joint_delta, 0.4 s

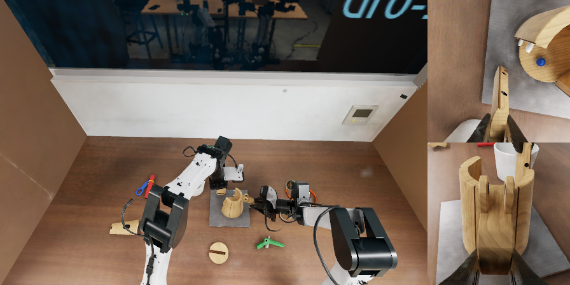R joints 2 105 41 14 -62 -47, 343 -83 89, 25 90 -36, 96 -27 0, 21. L joints -24 120 103 -60 5 59, 410 46 121, 15 -18 -97, -99 -10 -14, 11. Camera -45 70 889, 66 1 -75, 3 -100 1

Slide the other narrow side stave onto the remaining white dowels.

R500500500500500500495 L495503501499509494489
